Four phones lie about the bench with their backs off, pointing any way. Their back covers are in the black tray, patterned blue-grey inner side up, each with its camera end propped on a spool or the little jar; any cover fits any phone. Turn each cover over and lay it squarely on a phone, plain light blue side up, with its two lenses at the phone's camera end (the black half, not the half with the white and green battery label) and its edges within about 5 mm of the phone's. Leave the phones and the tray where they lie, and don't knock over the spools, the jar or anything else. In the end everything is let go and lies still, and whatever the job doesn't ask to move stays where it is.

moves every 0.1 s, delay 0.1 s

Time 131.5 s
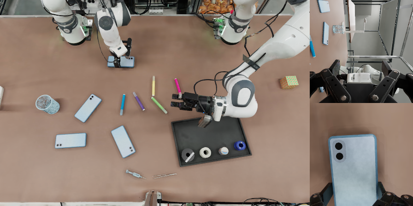C570 R440765416499600503495503400078e405606473 L512694324401500514500400499084e638630398

hold
hold
hold
hold
R501500500501500500514
R501500500501500500508
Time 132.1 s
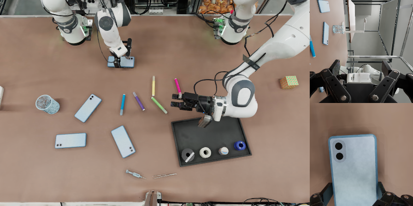C570 R440765416499600503495503400078e405606473 L512694324401500514500400499084e638630398

R500500500501500500508
R500499499500500500505
hold
hold
R500488500
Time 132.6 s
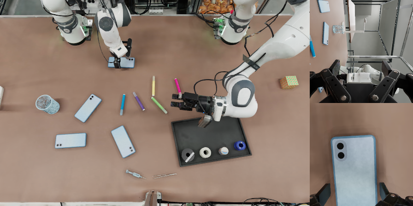C570 R440765416500600504495503400085e405606473 L512694324401500514500400499084e638630398

R500476500
R502466503
R506461512
R508461523503502498500
R507465530505502498500
